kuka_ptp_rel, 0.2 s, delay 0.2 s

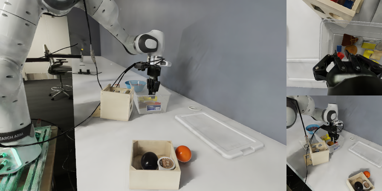R joints 14 22 -7 -101 -3 118 17, 615 68 86, -10 -10 -99, 10 99 -11, 39. Camera 225 -662 366, 40 86 -32, 91 -41 3

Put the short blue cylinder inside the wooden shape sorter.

PTP_REL {A1 -0.07, A2 0.36, A3 -0.04, A4 -0.20, A5 0.05, A6 0.44, A7 0.23}
GRIP(38.8)
